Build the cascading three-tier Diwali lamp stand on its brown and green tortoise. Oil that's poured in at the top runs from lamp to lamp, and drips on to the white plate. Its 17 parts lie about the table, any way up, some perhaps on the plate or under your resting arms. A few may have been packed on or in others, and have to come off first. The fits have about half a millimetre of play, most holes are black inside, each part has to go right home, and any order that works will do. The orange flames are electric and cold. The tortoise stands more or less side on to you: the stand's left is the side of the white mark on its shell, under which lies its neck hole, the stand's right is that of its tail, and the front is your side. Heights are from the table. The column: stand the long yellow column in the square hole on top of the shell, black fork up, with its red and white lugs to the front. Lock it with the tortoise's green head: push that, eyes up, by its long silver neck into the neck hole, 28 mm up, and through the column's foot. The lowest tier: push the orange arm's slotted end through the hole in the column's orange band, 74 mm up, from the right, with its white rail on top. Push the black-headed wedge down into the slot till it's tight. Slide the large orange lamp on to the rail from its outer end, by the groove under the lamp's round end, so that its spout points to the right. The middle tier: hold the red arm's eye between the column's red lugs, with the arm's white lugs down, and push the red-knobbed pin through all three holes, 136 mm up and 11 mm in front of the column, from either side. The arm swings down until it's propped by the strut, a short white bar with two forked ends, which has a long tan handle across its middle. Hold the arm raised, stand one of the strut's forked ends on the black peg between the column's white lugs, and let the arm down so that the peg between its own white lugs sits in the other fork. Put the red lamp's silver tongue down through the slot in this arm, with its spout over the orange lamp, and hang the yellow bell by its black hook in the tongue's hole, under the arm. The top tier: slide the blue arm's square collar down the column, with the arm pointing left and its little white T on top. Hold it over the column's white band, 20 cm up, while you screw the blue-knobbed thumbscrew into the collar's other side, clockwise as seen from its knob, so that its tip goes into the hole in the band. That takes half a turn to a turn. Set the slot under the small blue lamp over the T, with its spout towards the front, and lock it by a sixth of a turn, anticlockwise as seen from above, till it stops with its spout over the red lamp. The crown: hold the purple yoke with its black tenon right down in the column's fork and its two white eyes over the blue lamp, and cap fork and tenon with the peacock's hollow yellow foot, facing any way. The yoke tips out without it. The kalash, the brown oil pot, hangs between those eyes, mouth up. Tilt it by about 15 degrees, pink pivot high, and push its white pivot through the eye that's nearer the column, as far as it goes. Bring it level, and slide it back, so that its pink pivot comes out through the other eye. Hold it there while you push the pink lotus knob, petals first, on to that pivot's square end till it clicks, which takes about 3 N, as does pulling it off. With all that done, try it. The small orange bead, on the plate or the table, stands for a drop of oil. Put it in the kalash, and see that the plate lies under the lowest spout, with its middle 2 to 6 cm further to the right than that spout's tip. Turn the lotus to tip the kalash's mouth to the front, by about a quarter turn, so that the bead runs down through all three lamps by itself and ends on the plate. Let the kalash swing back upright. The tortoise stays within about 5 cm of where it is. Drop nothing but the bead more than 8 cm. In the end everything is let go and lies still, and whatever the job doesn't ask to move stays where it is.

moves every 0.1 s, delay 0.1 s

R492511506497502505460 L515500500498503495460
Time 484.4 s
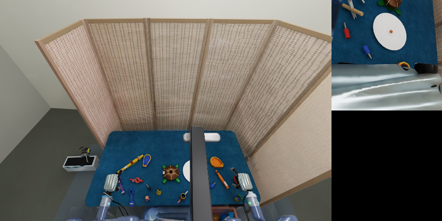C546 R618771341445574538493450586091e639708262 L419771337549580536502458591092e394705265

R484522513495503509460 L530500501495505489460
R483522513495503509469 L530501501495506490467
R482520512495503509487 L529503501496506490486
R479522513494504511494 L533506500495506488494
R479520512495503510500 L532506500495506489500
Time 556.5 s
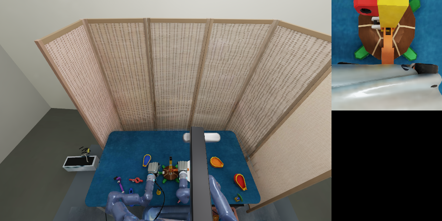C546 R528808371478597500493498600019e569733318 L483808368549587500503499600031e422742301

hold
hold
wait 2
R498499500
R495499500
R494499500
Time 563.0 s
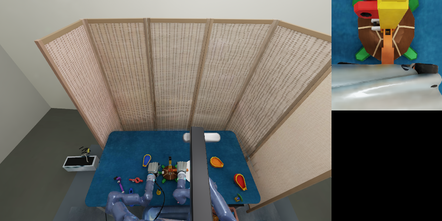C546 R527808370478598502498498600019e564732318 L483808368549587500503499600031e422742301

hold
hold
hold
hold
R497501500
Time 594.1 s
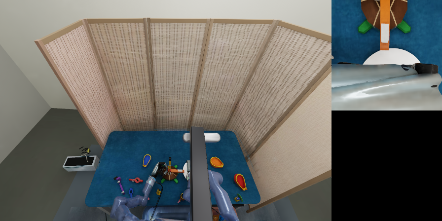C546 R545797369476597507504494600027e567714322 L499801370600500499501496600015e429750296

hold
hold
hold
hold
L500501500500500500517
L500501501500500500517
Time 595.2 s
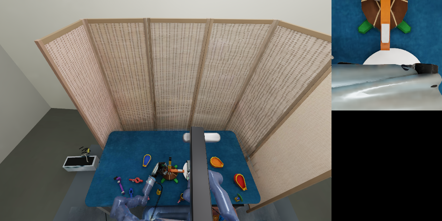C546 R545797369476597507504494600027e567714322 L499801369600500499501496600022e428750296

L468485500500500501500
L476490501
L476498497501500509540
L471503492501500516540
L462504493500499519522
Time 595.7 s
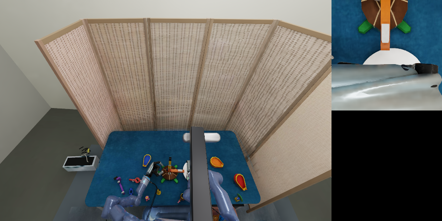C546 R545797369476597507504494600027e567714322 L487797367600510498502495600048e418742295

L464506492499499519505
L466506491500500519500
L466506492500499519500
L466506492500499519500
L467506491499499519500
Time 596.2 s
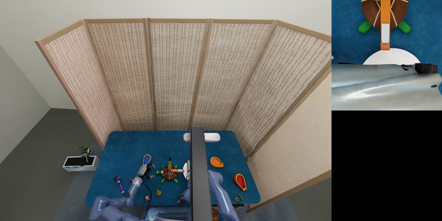C546 R545797369476597507504494600027e567714322 L470800363590544498504496600058e407731292

L467506491500500519500
L467506491500500519500
L466506492500499519500
L467505492500499519500
L467506491500499519500
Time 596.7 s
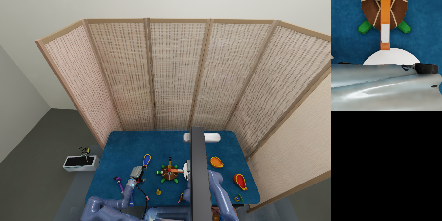C546 R545797369476597507504494600027e567714322 L454804358568573498506498600058e402722290

L469505492500499518500
L480503495500499511500
L484502496501499509500
L483503496501500510500
L482503496500499509500
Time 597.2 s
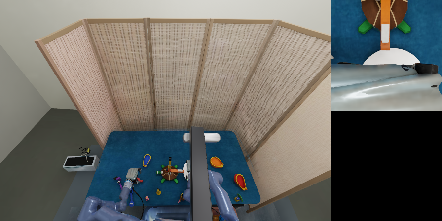C546 R545797369476597507504494600027e567714322 L442806355547588498506499600058e401719289

L486502497500499508500
L490504497500500506500
L493505498500500504500
L494505499501500504500
L496505499501499504500
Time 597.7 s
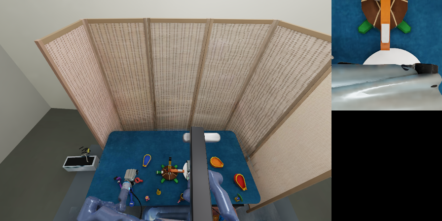C546 R545797369476597507504494600027e567714322 L437808353536593498506500600058e401719289

L496505498500499503500
L496505499500500503500
L495505499500500503500
L497503500
hold
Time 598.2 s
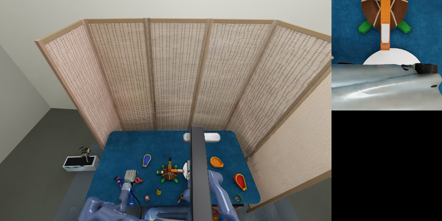C546 R545797369476597507504494600027e567714322 L435811352531595498506500600058e402721289

hold
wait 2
L502507500500500500506
L504513499500500500506
L506516498500500500505
L506516499
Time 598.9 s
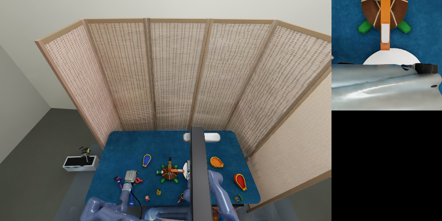C546 R545797369476597507504494600027e567714322 L436814352531595498506500600061e403724289

L505513499
L505510499
L503506501500500500484
L502503503500500500484
L500501503500500500485
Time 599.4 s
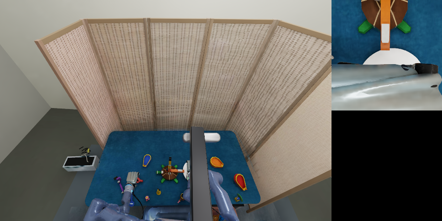C546 R545797369476597507504494600028e567714322 L438819352531595498505500600055e405729289

L501501504500500499493
L501500503
L502499502
L502499501501501500460
L502499501501501500460
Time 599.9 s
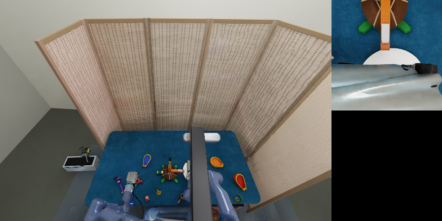C546 R545797369476597507504494600028e567714322 L437820352531595498505500600042e405729289

L501499501500500500465
L500500501500500500465
L501499501500500500465
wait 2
L500495501
L500490500
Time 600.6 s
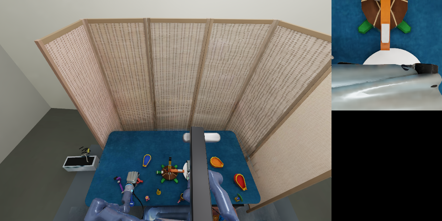C546 R545797369476597507504494600028e567714322 L438820353531595498505500600040e405729289

L499482501
L499477501
L499484501
L499495500
hold
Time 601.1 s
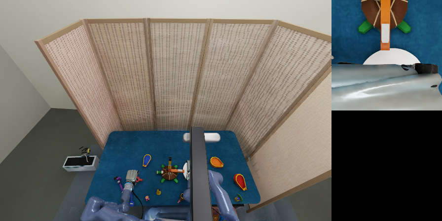C546 R545798369476597507504494600028e568714322 L438812353531595498505500600040e403723289

hold
R515500500505497503500
R530500501509495506500
R530500501507497503500
R526499502508497504500
R525499502509496506500
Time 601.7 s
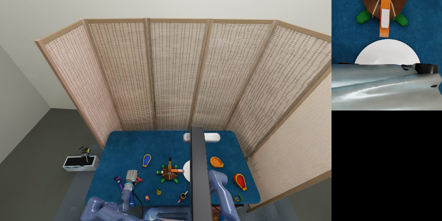C546 R553798369470595513500486599028e575716322 L438812353531595498505500600040e403723289

R529501500507497503500
R515500500504498502500
R512500500504498502500
R512499501505498502500
R514500501504499501500
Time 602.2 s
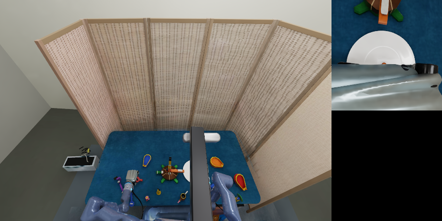C546 R563797370461589522497474597028e584722321 L438812353531595498505500600040e403723289

R510500501503499502500
R509500500503499502500e513505496
R509500500503499501500
R509499501502499501500
R508499501502499502500
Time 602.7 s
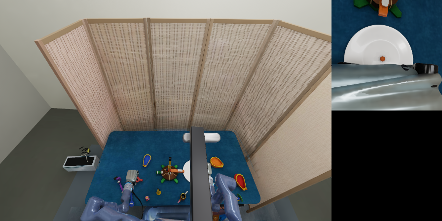C546 R568798370458587526496469595028e589725320 L438812353531595498505500600040e403723289

R507500501
R504500500
hold
hold
hold
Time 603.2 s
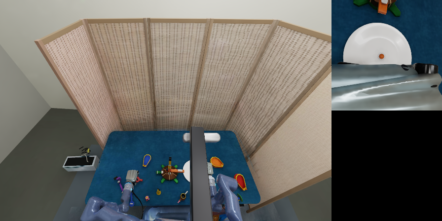C546 R570797370457586527495468595028e591724319 L438812353531595498505500600040e402722289

R499495501497503502507 L508488495498500495490
R497491501492506504507 L516477490496499490490
R495488502491507504505 L518473490496499488490
R494486500490507504500 L518474489496499488490
R493484499489507504500 L519474489495499488490
R493484499491507504500 L517476491495499489490
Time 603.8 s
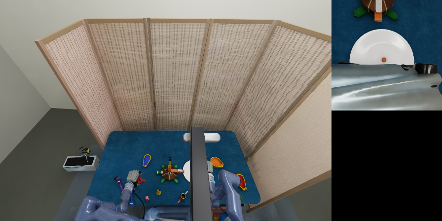C546 R569792370454587519507482598031e591712320 L447802347548587492504506600040e400714288

R492479495489508505500 L521475491495498487490
R491474491486510506500 L527472490494498484490
R489468488486511507500 L530473491493499482490
R489469482486511507500 L528476493493499483490
R490470477486510507500 L526480495494499484490
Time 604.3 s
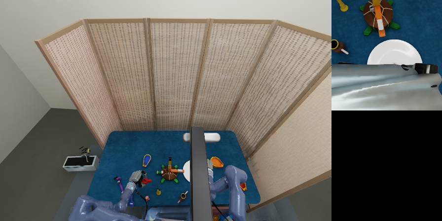C546 R565780366449586509524505597031e591691317 L459789342571569486504516599041e398704286

R491472475487510507500 L525483498494499485490
R493481481491507505500e506477485 L517489499496499490490
R494483479491507505500e506481485 L518490499496499490490
R496481473489508505500 L523489500495499486490
R495483478491507505500 L521490500496500488490
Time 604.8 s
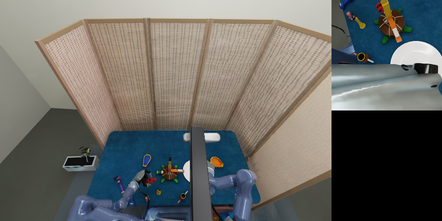C546 R562768354443582500537526589031e594675309 L470782341585549483506524597041e398701286

R491492480492506505500 L523490499495500488490
R488497479492506504500 L528487499494498484490
R491499486495504502500 L534485499493499482490
R497499496 L535485498493499482490
L521491499496499490490
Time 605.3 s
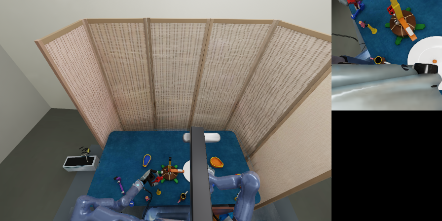C546 R559765345438578496543539582031e593669305 L484776341596522481511532594041e398705287

L522491499496499490490
L529487499495499486490
L524490498496500489490
L524490498496500489490
L529487498495498485490
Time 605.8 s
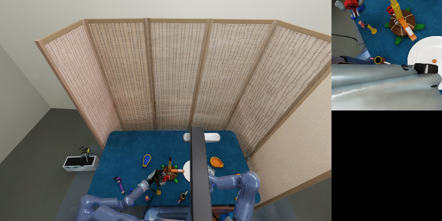C546 R559765345438578496543539581031e593669305 L495771340598502482516537592041e400713289

L525489497496499488490
L524491499496499488490
L530489501494498485490
L523492499496500489490
L523494501496499489490
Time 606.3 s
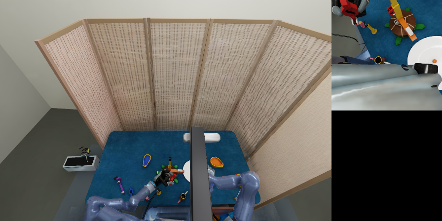C546 R559765345438578496543539582031e593669305 L508766339596477485523540589041e404725290

L529495505494498485490
L537495505493499481490
L537497506493499481490
L537499508493498482490
L537501509493498482490
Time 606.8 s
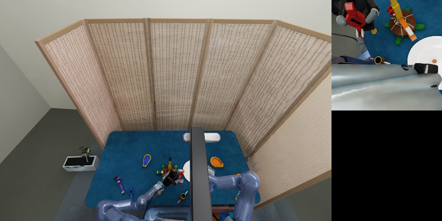C546 R559765345438578496543539582031e593669305 L523765342587451492532542585041e413742288

L523500505496499489490
L521502506497499490490
L522505510496499488490
L524505508496499488490
L520503506497499491490
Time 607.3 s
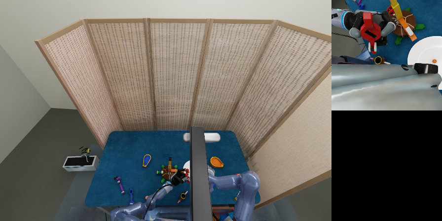C546 R559765345438578496543539582031e593669305 L535767346575434499538541583041e427756282

L516503506497499493490e520509501
L513503505497500494490e509499519
L513503501502501498490
L510503501
L508503501501500499490
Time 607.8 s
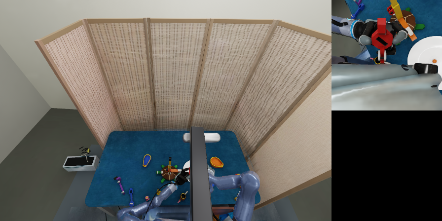C546 R559765345438578496543539582031e593669305 L542768349565424505542541581041e437761283

L507502501499500497490e504495518
L508502501
L507502502501501499490
L505501502
L504500500e502495512
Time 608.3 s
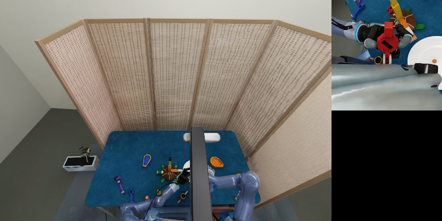C546 R559765345438578496543539582031e593669305 L545770350562422505544540581041e439759289

Le501496509
hold
hold
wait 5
R495505500499500500505
R490510499499501500505
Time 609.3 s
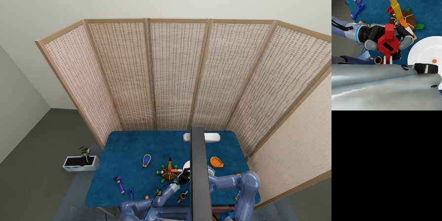C546 R559765345438578496543539582031e593669305 L546770350562422505544539581041e440758292

R492508499
R494507500
R494507501499501500500
R493508500
R497505500
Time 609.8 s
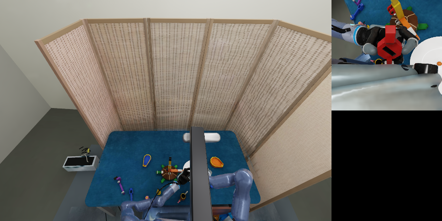C546 R554769345437578495544540580033e588672309 L546770350562422504544539581041e440758292

R498504500
R497504500
R496505500
R498505501500500500487
R500504501500500500487
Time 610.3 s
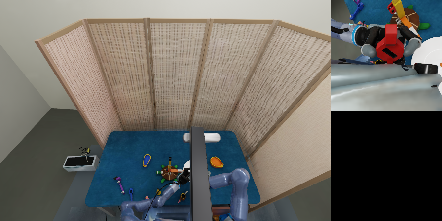C546 R552772345438578495544541580032e586674311 L546770350562422504544539581041e440758292

R501504501500500500488
R501504501500500500494
R500503501
hold
R500501500500501501483
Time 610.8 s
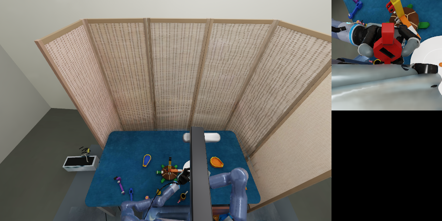C546 R553773345438578495544540580020e585675312 L546770350562422504544539581041e440758292

R500501500500501501483
R500501500500500500487
R500500500500500500487
R500500499500500500487
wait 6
L500500500500500499520
L500500500500500499520
L500500500500499500516
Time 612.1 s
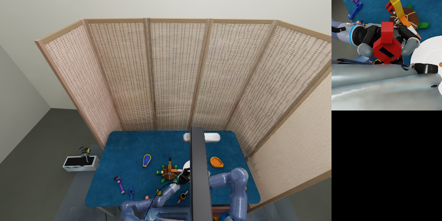C546 R553773345438578495544540580017e585675312 L546770350561421505545539580041e440758292

L500500500500499500506
hold
hold
hold
hold
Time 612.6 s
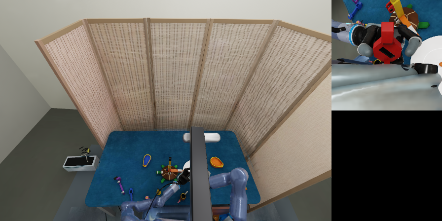C546 R553773345438578495544540580017e585675312 L546770350561421505544539581050e440758292

hold
L496501499
L492502499
L486504499e488490511
L485505498e487488514
L488504498
L491503498
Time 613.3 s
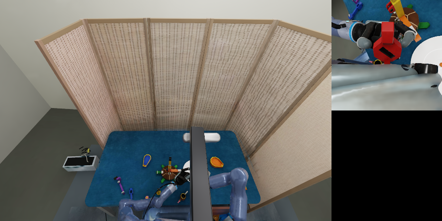C546 R553773345438578495544540580017e585675312 L540771350561421506543540581050e436755294

L492502498
L493503499e495492509
L494502499e496492510
L495502499
L494502499
